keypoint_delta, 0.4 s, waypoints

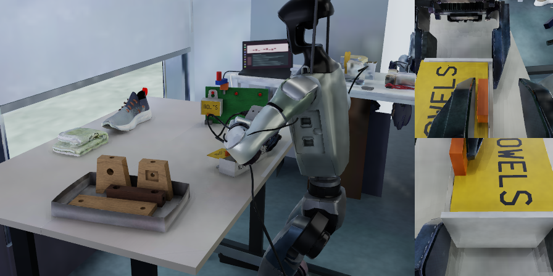R 166 527 1415, -48 49 -73, -83 1 56, 56. L 172 489 1371, 50 47 73, 82 1 -57, 24. Camera 549, 0 33 94, 100 0 0

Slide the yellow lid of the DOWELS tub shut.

R500500500466500523534500477 L502501499498501499506502495
